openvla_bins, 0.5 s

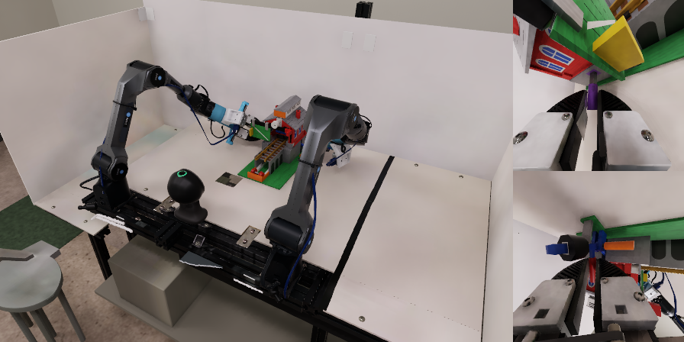R 197 -107 1241, -35 0 94, -85 43 -32, 12. L 11 -139 1336, 86 38 34, -37 93 -9, 17. Camera 840, 0 -82 -57

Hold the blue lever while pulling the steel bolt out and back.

128 128 128 128 128 128 0 137 131 124 128 128 128 0
